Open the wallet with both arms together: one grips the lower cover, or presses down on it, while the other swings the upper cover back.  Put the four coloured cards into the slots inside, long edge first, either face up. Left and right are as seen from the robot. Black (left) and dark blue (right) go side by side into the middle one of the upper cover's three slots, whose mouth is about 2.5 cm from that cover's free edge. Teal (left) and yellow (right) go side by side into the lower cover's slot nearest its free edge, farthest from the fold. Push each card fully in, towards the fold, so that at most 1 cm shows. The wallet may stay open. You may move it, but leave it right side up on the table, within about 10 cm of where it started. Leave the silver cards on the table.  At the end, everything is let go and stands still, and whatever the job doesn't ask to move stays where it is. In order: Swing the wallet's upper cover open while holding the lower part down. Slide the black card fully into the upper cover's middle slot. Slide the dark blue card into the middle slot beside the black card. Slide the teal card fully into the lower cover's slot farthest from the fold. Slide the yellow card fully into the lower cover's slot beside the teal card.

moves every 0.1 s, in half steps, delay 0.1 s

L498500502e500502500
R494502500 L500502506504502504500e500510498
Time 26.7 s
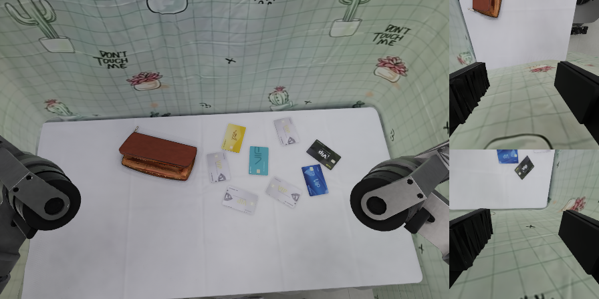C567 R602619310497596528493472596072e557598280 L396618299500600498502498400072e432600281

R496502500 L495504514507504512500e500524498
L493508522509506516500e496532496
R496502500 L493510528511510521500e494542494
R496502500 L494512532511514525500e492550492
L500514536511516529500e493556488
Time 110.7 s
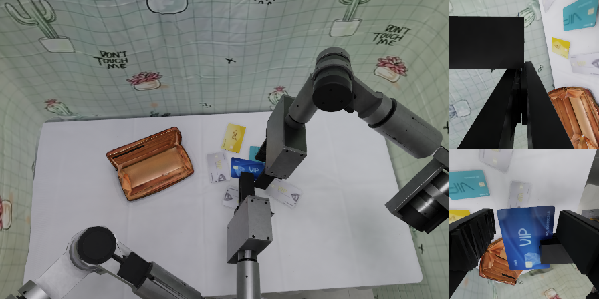C567 R519668307472593475488471405067e594624290 L510664304503525597474594477001e447626262

hold
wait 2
R508490502
R516482505
R518480505
R518480505
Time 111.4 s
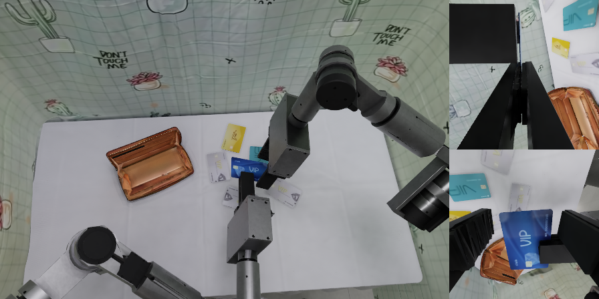C567 R521667307473593475488471405069e596624290 L510664304503525597474594477001e447626262

R518480507
R514482507
R506492502
hold
hold
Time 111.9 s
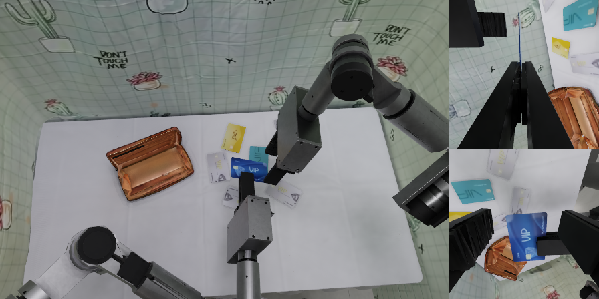C567 R524663308472593475488471405069e598622291 L510664304503525597474594477001e447626262

hold
L492500504494496500500e496498504
L469498512480482495500e490496509
L451498518466470490500e483494515
L445498511458468490500e479492519
L452500504460474490500e479494517
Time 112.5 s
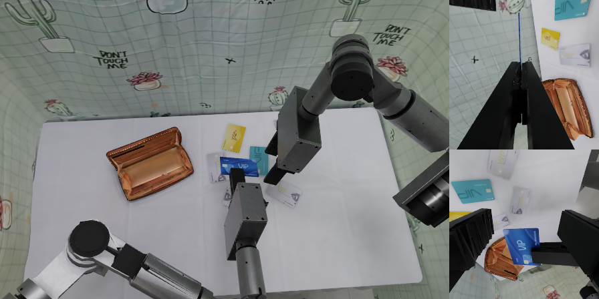C567 R524663308472593475488471405069e598622291 L501664306488546588486587452000e445625264

L472500501472484493500e483498511
L490500500490494496500e494500504
hold
hold
hold
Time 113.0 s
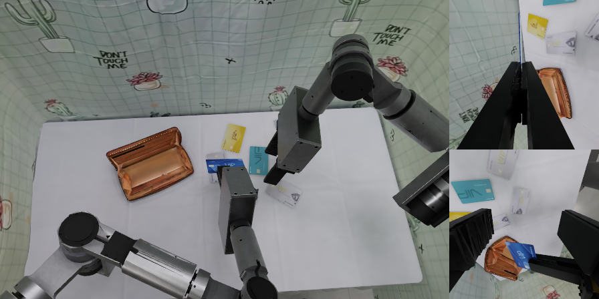C567 R524663308472593475488471405069e598622291 L497664307483557581492581441001e441624267

hold
L487502513494496502500e496496506
L452510544480480503500e481490517
L410518572464464502500e467482528
L384524578450456498500e452476536
L379528566439454487500e444472537
L394526543435456475500e440472535
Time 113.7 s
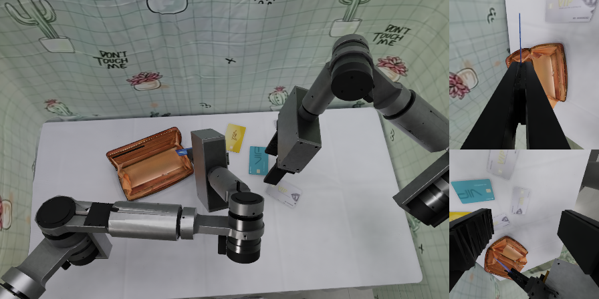C567 R524663308472593475488471405069e598622291 L473670322464582544516552416001e433620273

L421518522442464467500e444476529
L452510508454474466500e455482522
L478504501473484477500e471488513
L492498502492494492500e490494505
hold
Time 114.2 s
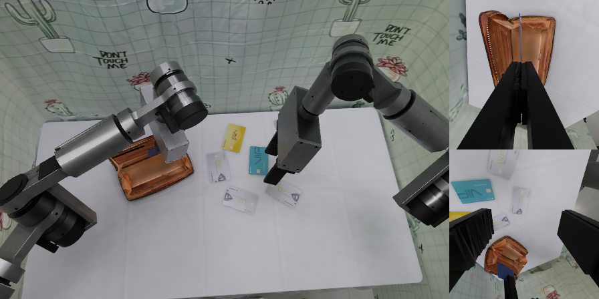C567 R524663308472593475488471405069e598622291 L460673326479598505543514411001e423615279

hold
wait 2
L497502512498500502500
L493504524498500504500
L493502526498500506500
L493502526
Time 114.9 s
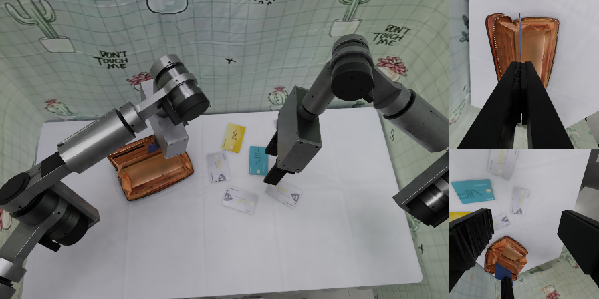C567 R524663308472593475488471405069e598622291 L460674329478598504542513410001e425613278

L495502524500502504500
L493502522
L491502524498500504500
L491502526e563466479
L497498514
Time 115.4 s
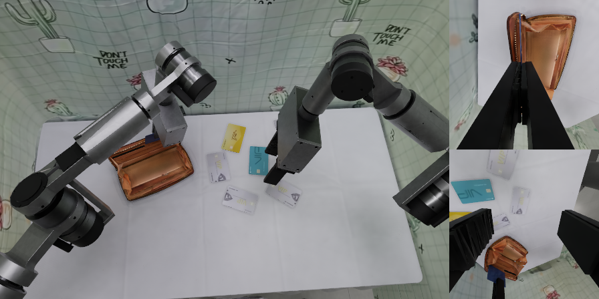C567 R524663308472593475488471405069e598622291 L457675336475597502540513409001e434608277

L500510498
L498524494
L496522496e502508498
L504508500e533488486
L512498507e559472475
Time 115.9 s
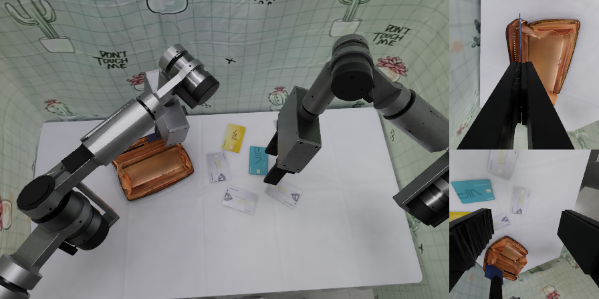C567 R524663308472593475488471405069e598622291 L458677337476597504540514410001e434609276

L502506502502500492500e451514518
L490514498505500484500
L484516497503502486500e405540527
L480514499503500486500
L490514498505500480500
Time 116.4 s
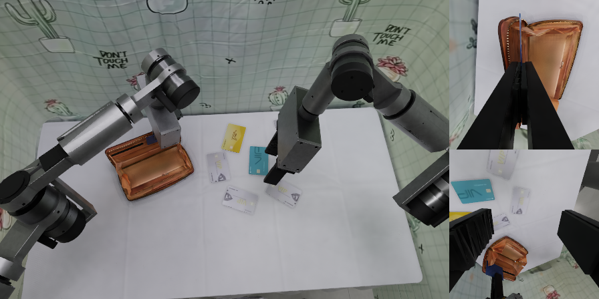C567 R524663308472593475488471405069e598622291 L458680336486599506540511409001e423613279

L492506500503500488509
L496504500500500498509
hold
hold
hold
